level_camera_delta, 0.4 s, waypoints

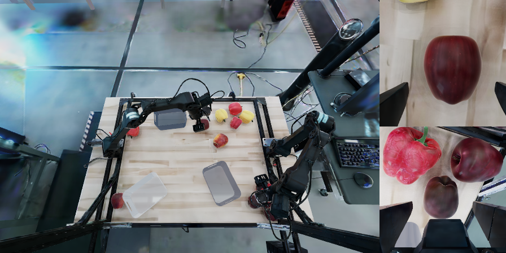R 348 845 4, -9 97 -23, 27 -20 -94, 80. L 54 843 425, 29 96 5, 13 1 -99, 80. Camera 932, -1 91 42, 100 1 0

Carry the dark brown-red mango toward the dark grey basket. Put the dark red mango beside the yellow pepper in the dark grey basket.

R482549485500499500500 L517551499500500500500
